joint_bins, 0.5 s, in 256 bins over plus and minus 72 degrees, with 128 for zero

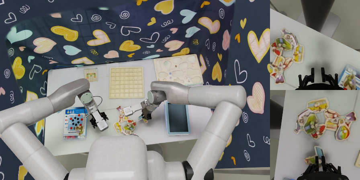R joints 101 36 -128 -108 50 30 35, 309 -97 67, -11 26 -96, 97 23 -5, 9. L joints -102 41 127 -101 -25 -14 -67, 280 140 88, -39 -16 -91, -49 87 5, 19. Camera 27 -40 1206, 36 -2 -93, -9 -100 -2

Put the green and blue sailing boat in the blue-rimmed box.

125 151 124 154 81 59 162 0 135 114 118 133 97 171 142 67
